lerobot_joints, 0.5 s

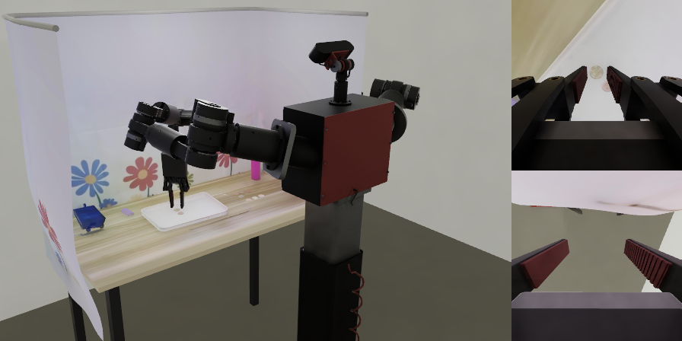R joints -76 33 110 -108 80 120 -50, 447 -439 140, 1 1 -100, 100 -1 1, 86. L joints -3 65 10 -55 -108 71 -3, 582 200 29, 0 0 -100, -74 -67 0, 33. Camera -1043 1142 848, 72 -60 -34, -64 -77 0
{"right_j1.pos": -75.7, "right_j2.pos": 33.3, "right_j3.pos": 109.9, "right_j4.pos": -108.0, "right_j5.pos": 79.8, "right_j6.pos": 120.3, "right_j7.pos": -49.9, "right_grip.pos": 100, "left_j1.pos": -3.1, "left_j2.pos": 65.4, "left_j3.pos": 9.9, "left_j4.pos": -55.0, "left_j5.pos": -107.7, "left_j6.pos": 71.1, "left_j7.pos": -3.5, "left_grip.pos": 39}

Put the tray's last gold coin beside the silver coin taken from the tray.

{"right_j1.pos": -75.7, "right_j2.pos": 33.3, "right_j3.pos": 109.9, "right_j4.pos": -108.0, "right_j5.pos": 79.8, "right_j6.pos": 120.3, "right_j7.pos": -49.9, "right_grip.pos": 100, "left_j1.pos": -2.3, "left_j2.pos": 65.6, "left_j3.pos": 10.1, "left_j4.pos": -54.9, "left_j5.pos": -107.4, "left_j6.pos": 70.1, "left_j7.pos": -3.2, "left_grip.pos": 38}
